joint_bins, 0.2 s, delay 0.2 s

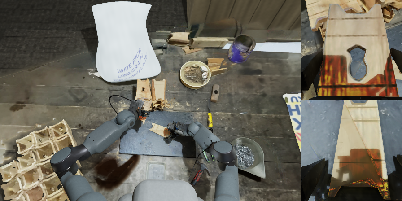R joints -11 75 -79 31 55 8 -34, 542 -43 35, 18 59 -78, 96 -28 0, 101. L joints 14 -51 40 -85 -79 37 -26, 626 117 254, 57 -23 -79, -37 -93 0, 91. Camera 55 27 1548, 44 3 -90, 4 -100 -1

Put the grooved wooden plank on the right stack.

128 128 128 128 128 128 128 128 111 118 143 149 111 116 120 182
